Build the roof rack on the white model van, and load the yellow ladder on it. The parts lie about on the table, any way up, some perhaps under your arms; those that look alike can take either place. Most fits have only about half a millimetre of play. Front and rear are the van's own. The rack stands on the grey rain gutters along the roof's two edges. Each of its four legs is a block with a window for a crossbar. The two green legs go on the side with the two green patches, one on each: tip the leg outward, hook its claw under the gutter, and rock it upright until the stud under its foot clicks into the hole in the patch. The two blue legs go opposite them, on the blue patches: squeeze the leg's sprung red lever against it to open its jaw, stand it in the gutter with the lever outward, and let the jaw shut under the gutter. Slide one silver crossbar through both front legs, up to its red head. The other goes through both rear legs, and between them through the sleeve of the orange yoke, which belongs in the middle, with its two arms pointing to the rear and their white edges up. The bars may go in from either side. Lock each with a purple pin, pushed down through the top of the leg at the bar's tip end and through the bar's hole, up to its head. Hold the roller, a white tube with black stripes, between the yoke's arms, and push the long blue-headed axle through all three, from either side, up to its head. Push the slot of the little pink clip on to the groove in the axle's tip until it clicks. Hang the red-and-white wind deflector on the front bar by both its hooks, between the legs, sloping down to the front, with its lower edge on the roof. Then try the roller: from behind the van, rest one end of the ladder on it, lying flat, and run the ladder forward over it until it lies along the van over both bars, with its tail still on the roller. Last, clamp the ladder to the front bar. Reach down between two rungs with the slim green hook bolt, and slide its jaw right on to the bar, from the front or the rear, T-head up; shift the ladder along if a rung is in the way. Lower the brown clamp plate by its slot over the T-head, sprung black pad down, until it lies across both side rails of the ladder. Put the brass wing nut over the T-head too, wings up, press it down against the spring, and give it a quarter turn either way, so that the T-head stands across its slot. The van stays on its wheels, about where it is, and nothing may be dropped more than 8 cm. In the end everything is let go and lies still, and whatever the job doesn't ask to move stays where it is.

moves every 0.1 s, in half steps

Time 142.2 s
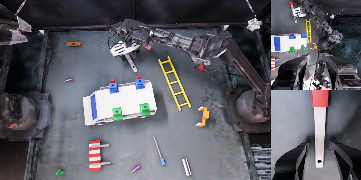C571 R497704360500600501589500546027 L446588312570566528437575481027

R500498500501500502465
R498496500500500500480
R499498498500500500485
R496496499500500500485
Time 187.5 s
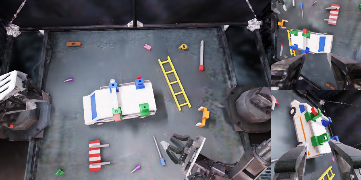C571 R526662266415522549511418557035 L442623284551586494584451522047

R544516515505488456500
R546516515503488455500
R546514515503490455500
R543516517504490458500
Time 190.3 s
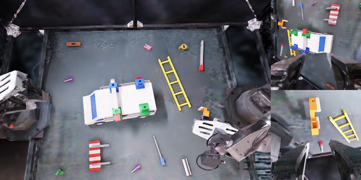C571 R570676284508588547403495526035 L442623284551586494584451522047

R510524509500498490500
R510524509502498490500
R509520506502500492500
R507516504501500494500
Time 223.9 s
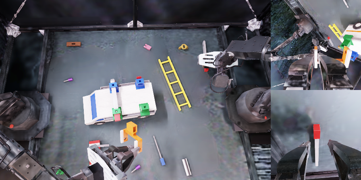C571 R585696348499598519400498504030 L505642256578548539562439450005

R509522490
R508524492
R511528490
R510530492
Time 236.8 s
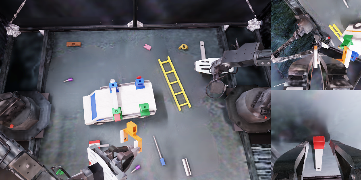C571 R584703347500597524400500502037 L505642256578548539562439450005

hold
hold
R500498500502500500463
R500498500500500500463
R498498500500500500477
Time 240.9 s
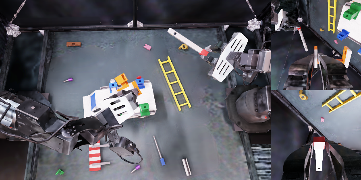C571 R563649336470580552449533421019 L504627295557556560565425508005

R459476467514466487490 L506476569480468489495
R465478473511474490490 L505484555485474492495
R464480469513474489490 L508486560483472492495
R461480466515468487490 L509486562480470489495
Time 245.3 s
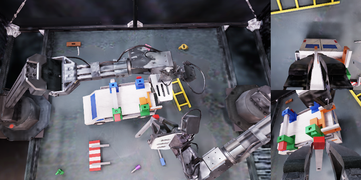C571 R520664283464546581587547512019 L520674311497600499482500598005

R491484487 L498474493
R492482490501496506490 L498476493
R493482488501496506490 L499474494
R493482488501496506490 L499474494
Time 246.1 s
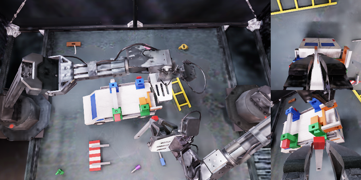C571 R519663282462545581586548514019 L520671310499600499482501598005

R498492500
R500494500
hold
hold
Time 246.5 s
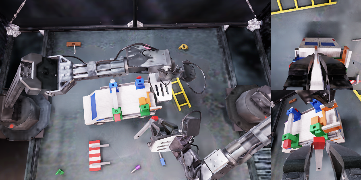C571 R519662282461545581586549514019 L520671310499600499483501598005

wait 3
L505492503
L511486507498502500495
L511488507
L507506506
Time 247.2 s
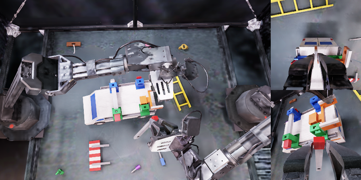C571 R519662282461545581586549514019 L521667310501600498484502599005

L504516507
L504518509
L504518509
L504518509
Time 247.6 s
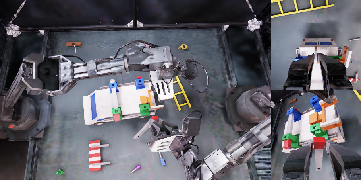C571 R519662282461545581586549514019 L521667310501600498484502599005

L502514507
L501508502
L500504500
hold
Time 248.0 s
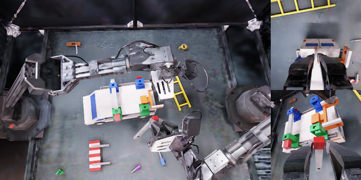C571 R519662282461545581586549514019 L521669311500600498484502599005

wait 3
R499498498495506505490
R496498493489510512490
R493496486481516520490
R492496484475522527490
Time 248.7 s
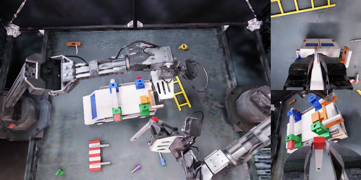C571 R518661280463548579581558503019 L521669311500600498484502599005

R492498482474524529490
R492498482475524527490
R492502482475524525490
R493504480475526525490
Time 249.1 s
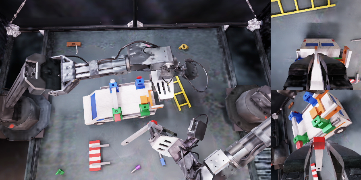C571 R517659277465554576568571481019 L521669311500600498484502599005

R493508480475526525490
R493508480475526525490
R493510480476526523490
R491508479476528523490
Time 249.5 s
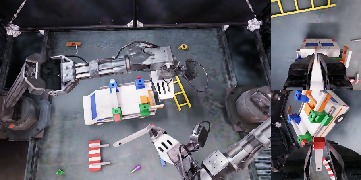C571 R516659274467561573550576459019 L521669311500600498484502599005

R493510480476528521490
R493508480476528521490
R493510478476530521490
R493510478476530523490
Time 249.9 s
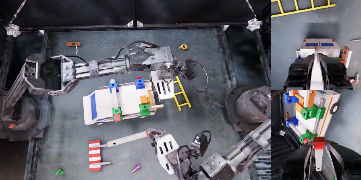C571 R515659270470567568528574439019 L521669311500600498484502599005

R495512478476530521490
R495512478477530519490
R495512478475532519490
R495514478475534519490
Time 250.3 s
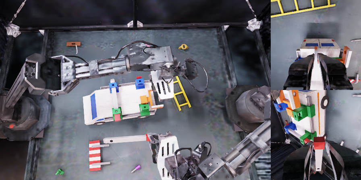C571 R515660266473573563505566425019 L521669311500600498484502599005

R494514476477534519490
R495514478477534517490
R497514477477534517490
R497512477477534517490
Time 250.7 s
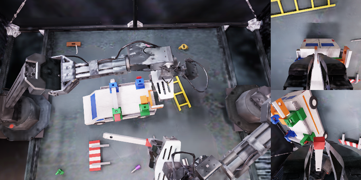C571 R515660262476579557480553418019 L521669311500600498484502599005

R497514477478534515490
R498516475478536515490
R498518475478536515490
R498516475478536513490
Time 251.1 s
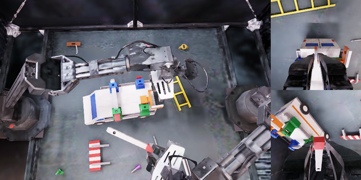C571 R515661258479583552459540418019 L521669311500600498484502599005

R500516475478538513490
R500516475479538511490
R502518474479538511490
R502518474479540511490
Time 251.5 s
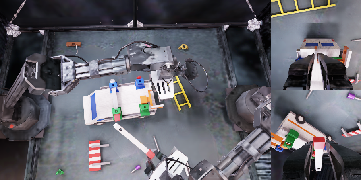C571 R516663253483588544434523428019 L521669311500600498484502599005

R502518474479540509490
R504520474480540507490
R504520474480540507490
R504520474480542505490
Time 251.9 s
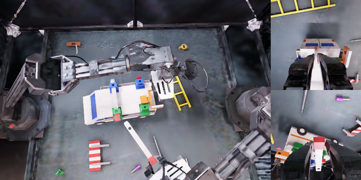C571 R517665248487592537417510445019 L521669311500600498484502599005

R504520474482542506490
R504520474482544506490
R506520475483544504490
R509520473483544502490
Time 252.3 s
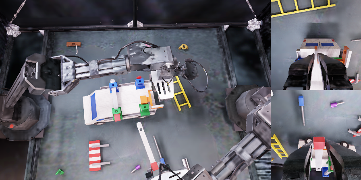C571 R519668243492595531405502469019 L521669311500600498484502599005

R503516495487532501490
R499512512492520500490
R494510523494512501490
R496506526494510499490
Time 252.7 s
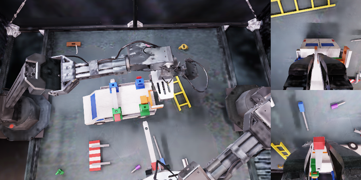C571 R519670244495596528402501480019 L521669311500600498484502599005

R499500522494510499490
R499500520494510499490
R499500520496508501490
R501498521496508501490
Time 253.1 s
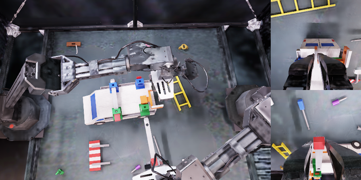C571 R519671247496596527401501484019 L521669311500600498484502599005

R501498515496506501490
R500498508
R501498506
hold
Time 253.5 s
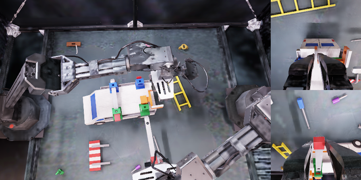C571 R518671248496596527401500485019 L521669311500600498484502599005

R501496502
hold
hold
hold
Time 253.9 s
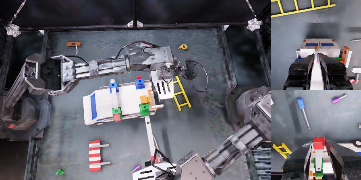C571 R519670248496597526401500486019 L521669311500600498484502599005

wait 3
R499500506
R497500512498498500490
R498500510
R497500514
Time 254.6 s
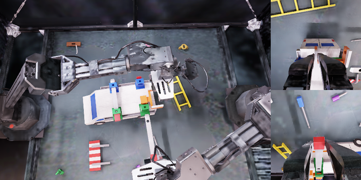C571 R518670250496597525401500486019 L521669311500600498484502599005

R499502514
R498502516
R498500518
R498500518
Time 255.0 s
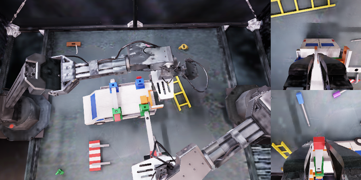C571 R518670253496597524401500486019 L521669311500600498484502599005

R498502518
R498502518
R496500517
R496500517
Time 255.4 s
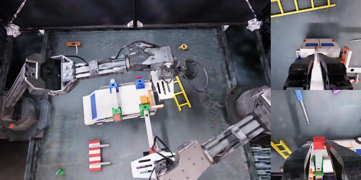C571 R518670255496597524401499486019 L521669311500600498484502599005

R497502520
R497502520
R497504522
R497502522
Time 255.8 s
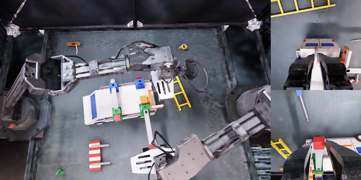C571 R517670258496597524401499486019 L521669311500600498484502599005

R497506520
R497504520
R497504520
R497504520
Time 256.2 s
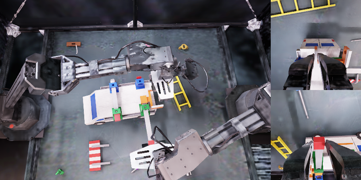C571 R517670261496597524401499486019 L521669311500600498484502599005

R497504520
R497504520
R497504522
R496504526
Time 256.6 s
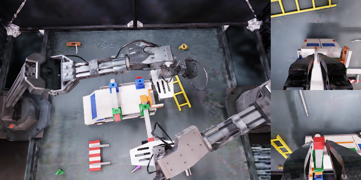C571 R516670264495597524401499485019 L521669311500600498483502599005

R496506526 L501500496
R497506522 L501500496
R497504522 L501500496
R495504528
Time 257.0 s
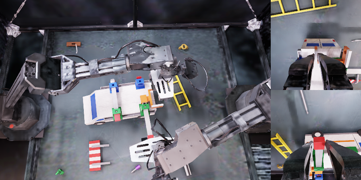C571 R516670265495597524401499485019 L521669311500600498483502599005

R495504530
R494506532 L501500496
R493502529
R492504531 L501500496
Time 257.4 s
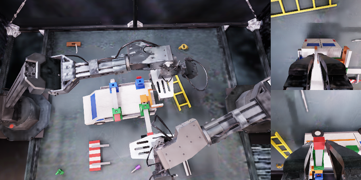C571 R516670267495597523401499484019 L521669312500600498483502599005

R493504537 L501500496
R491506543 L501500496
R489504547 L501502496
R490504549504504499490 L501500494
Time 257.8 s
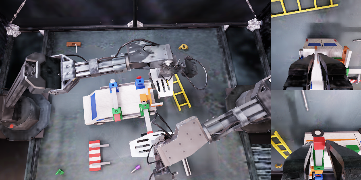C571 R516670269495597523401499483019 L521669313500600498483501599005

R490506551504504499490 L502502490
R487504554504504499490 L503500488
R487504554504506499490 L504500484
R500500500500500500490 L505500481
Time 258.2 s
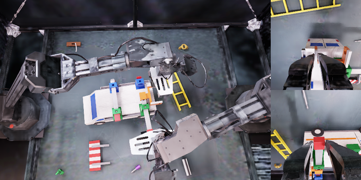C571 R516670270495597522402499483019 L521669314499600499482501598005

R500500500 L505500479
R499502504 L505500479
R498502510 L504500484
R497502514 L503502488
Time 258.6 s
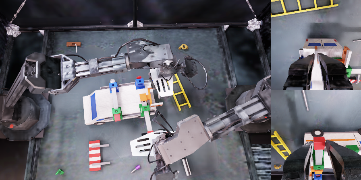C571 R516669269495598521402499482019 L521669313500600498483502599005

R496502516 L502502490
R494504515 L502502490
R494504517 L502502492
R493508519507504498490 L501502494
R489512520509506498490 L502502492
R489510526509506498490 L501502494
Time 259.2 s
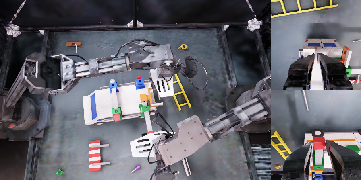C571 R517670269495597522402499482019 L521669312500600498483502599005

R488510534507506498490 L499502494
R489506536505506497490 L499502494
R488508540505506497490 L499502496
R487508546505506497490 L499502496
R488508550505506497490 L499502496
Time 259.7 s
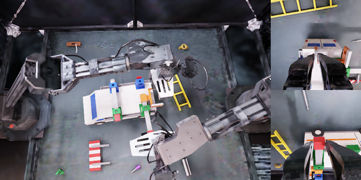C571 R516670269495597523402499483019 L521669312500600499483501599005

R485506554504506499490 L499502496
R486506558504506499490 L499502494
R487506563505504497490 L499502494
R487506561507506498490 L499502494
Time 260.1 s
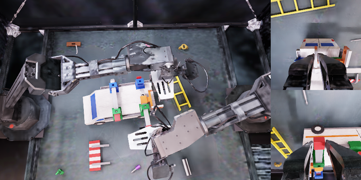C571 R515670275496597524401500485020 L521669309500600498485502599005

R491504537 L499502506
R500504510 L496502524
R502504500 L495502530502494500495
R502504500 L495502530502494500495
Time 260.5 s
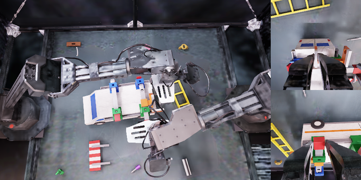C571 R514670278496597525401500486019 L522669307500600497486503599005

R502504500 L495502528
R500504498 L494502523
R501504496 L496502517
R501504496 L497502514
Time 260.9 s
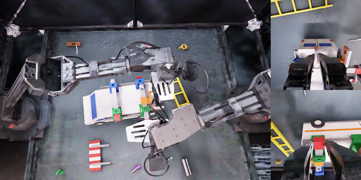C571 R514670279496597526401500486019 L522669309500600497484503599005

R501504496 L496502507
R501504496 L497502505
R501504494 L499500506
R501504494 L499500506
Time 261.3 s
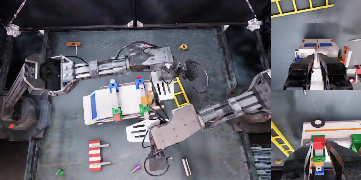C571 R514670279496596526401500486019 L521669310500600497484503599005

R501504494
R501504494
R501502496 L499500504
R501502496
R501502496
R499502496
R501502496
R500500500
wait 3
R501500504
R500498510498498500490
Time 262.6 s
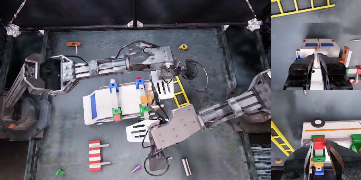C571 R514670279496596526401500485019 L521669311500600498484502599005

R498500516
R499498520
R497500520
R498498518
